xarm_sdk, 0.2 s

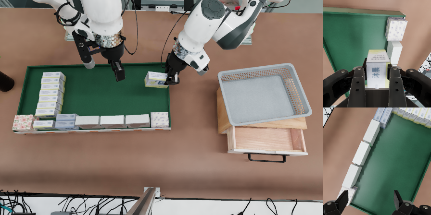R 529 -136 435, 9 -15 -99, -90 -44 -1, 81. L 515 57 350, 13 -32 -94, 99 12 9, 33. Camera 880 48 1071, -32 -1 -95, -2 100 0
right.set_servo_cartesian([528.6, -135.7, 435.1, -179.2, -9.8, -63.7])
right.set_gripper_position(774)
left.set_servo_cartesian([515.2, 56.8, 350.1, 174.4, 19.4, 94.9])
left.set_gripper_position(319)

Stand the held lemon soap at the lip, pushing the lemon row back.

right.set_servo_cartesian([527.5, -108.9, 450.6, -174.0, -11.8, -78.8])
right.set_gripper_position(777)
left.set_servo_cartesian([529.7, -30.8, 351.0, 172.9, 24.3, 96.5])
left.set_gripper_position(2)
